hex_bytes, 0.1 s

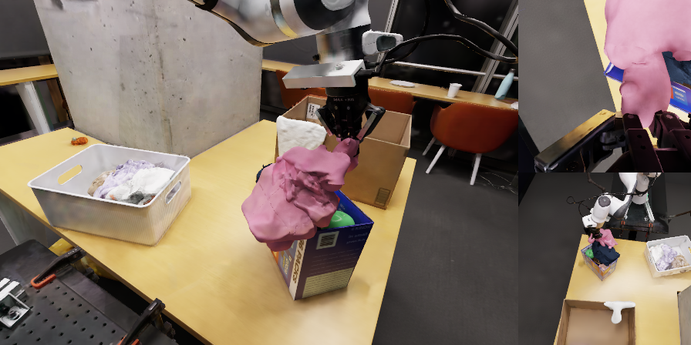R 196 235 493, 25 96 -9, -64 24 73, 15. Camera 626, 3 52 85, 100 -5 0

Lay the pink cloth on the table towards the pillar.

8587E9706803807800FFF
